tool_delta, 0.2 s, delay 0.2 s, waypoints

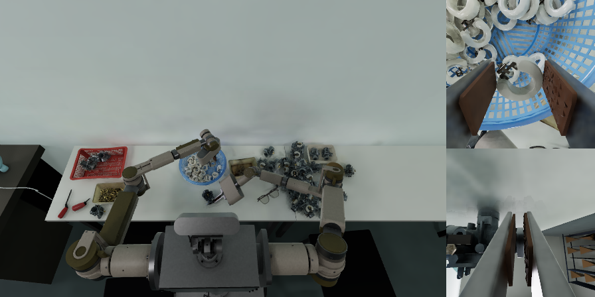R -42 1316 488, -70 65 -30, 39 0 -92, 6. L -66 1219 688, 6 100 5, 66 -8 74, 40. Camera 1347, 0 84 54, 100 0 0

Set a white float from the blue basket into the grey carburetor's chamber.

R500500499500500499496 L424397486506497572497
